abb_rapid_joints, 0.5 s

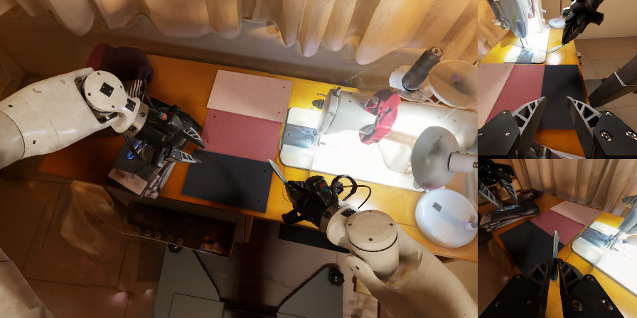R joints -89 -41 56 -128 50 40 -15, 371 -52 71, 59 52 -62, 62 -78 -7, 9. L joints -16 -42 54 -78 -65 -19 -55, 428 170 92, -8 -70 -71, -99 11 0, 36. Camera 117 32 800, 39 5 -92, 11 -99 -1
T_ROB_R: MoveAbsJ [-89.2,-41.5,55.7,-127.7,49.8,40.4,-14.6], vmax, fine, tool0;
T_ROB_R: g_MoveTo 9.2;
T_ROB_L: MoveAbsJ [-16.4,-42.2,53.6,-78.1,-65.4,-18.5,-54.9], vmax, fine, tool0;
T_ROB_L: g_MoveTo 36.0;

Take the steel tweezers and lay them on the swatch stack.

T_ROB_R: MoveAbsJ [-78.8,-39.2,48.5,-123.1,42.9,39.1,1.6], vmax, fine, tool0;
T_ROB_R: g_MoveTo 0.0;
T_ROB_L: MoveAbsJ [-14.1,-48.2,51.5,-73.2,-65.3,-22.7,-60.3], vmax, fine, tool0;
T_ROB_L: g_MoveTo 35.3;
